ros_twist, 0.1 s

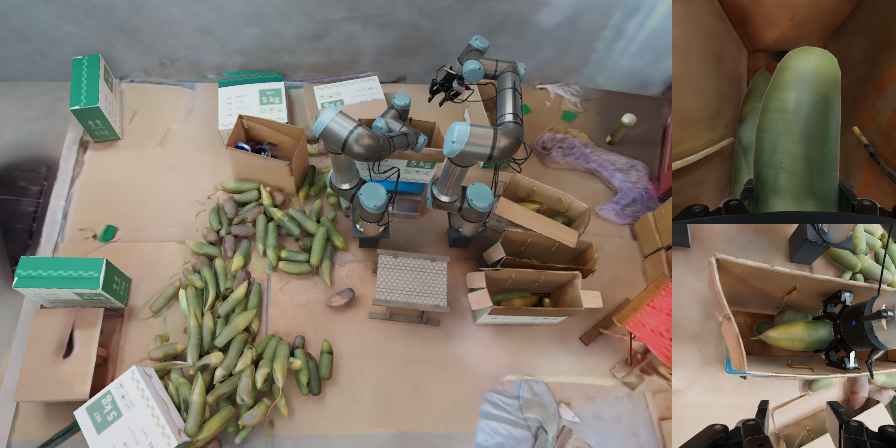R 434 -64 470, -11 40 -91, 7 92 39, 50. L 347 98 264, 0 0 -100, 100 -5 0, 65. Camera -949 364 2039, 45 0 -89, 0 -100 0

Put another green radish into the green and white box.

right_twist: {linear: {x: 0.000, y: 0.000, z: 0.000}, angular: {x: 0.00, y: 0.00, z: 0.00}}
right_gripper: {position: 0.050}
left_twist: {linear: {x: -0.001, y: -0.002, z: -0.053}, angular: {x: 0.00, y: 0.00, z: 0.00}}
left_gripper: {position: 0.025}
